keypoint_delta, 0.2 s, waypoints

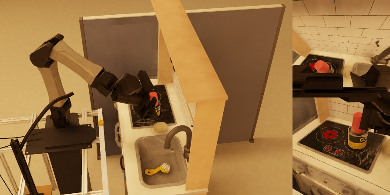R 23 911 980, 82 49 30, 32 5 -95, 66. Camera 1074, 0 65 76, 100 0 0

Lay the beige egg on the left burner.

R516497492493503506504495500
